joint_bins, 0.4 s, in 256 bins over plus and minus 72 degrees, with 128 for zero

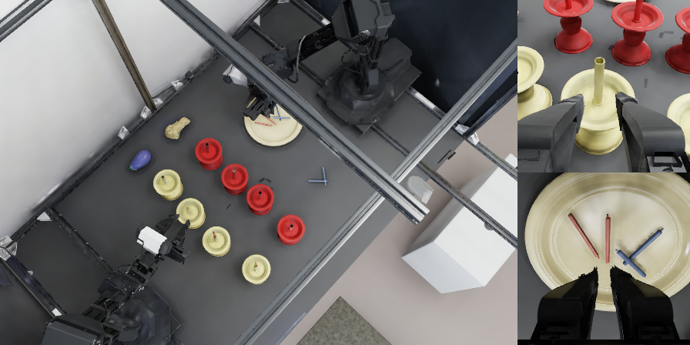R joints -37 4 36 9 57 41, 149 -222 59, -17 -1 -98, 11 -99 -1, 10. L joints 24 -16 80 16 -43 -8, 89 182 114, 21 -90 -37, -97 -23 0, 25. Camera -250 230 1462, 20 -20 -96, -72 -69 0

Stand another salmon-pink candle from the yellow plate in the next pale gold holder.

128 128 128 128 128 128 39 129 128 128 129 128 127 104
